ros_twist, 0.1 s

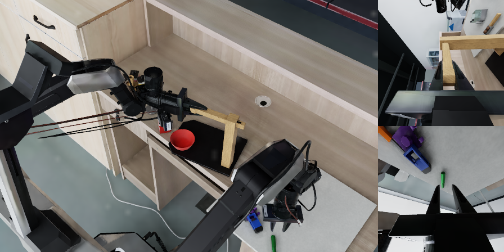R 385 -421 74, -11 -9 -99, 61 -80 0, 26. L 491 -58 221, 33 -94 0, 1 0 -100, 18. Camera -151 -547 1073, 50 43 -75, 65 -76 0

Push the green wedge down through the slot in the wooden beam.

right_twist: {linear: {x: -0.004, y: 0.000, z: -0.018}, angular: {x: 0.00, y: 0.00, z: 0.00}}
right_gripper: {position: 0.026}
left_twist: {linear: {x: 0.000, y: 0.000, z: 0.000}, angular: {x: 0.00, y: 0.00, z: 0.00}}
left_gripper: {position: 0.000}
